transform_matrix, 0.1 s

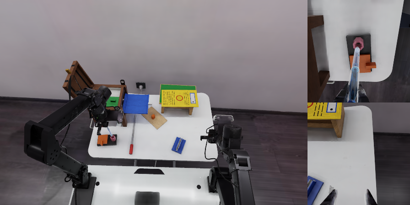R 200 -305 228, 74 0 -67, 0 -100 0, 30. L 242 220 182, 0 -4 -100, -100 -1 0, 10. Camera -185 -49 1007, 57 4 -82, 3 -100 -2
right matrix: 0.672 0.001 0.741 0.200 -0.001 -1.000 0.003 -0.305 0.741 -0.002 -0.672 0.228; gripper: 0.030
left matrix: 0.006 -1.000 -0.004 0.242 -0.999 -0.006 -0.038 0.220 0.038 0.004 -0.999 0.182; gripper: 0.010

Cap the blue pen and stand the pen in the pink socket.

right matrix: 0.672 0.002 0.741 0.200 0.001 -1.000 0.001 -0.306 0.741 0.000 -0.672 0.229
left matrix: 0.008 -1.000 -0.008 0.241 -0.999 -0.008 -0.038 0.221 0.038 0.008 -0.999 0.181; gripper: 0.000
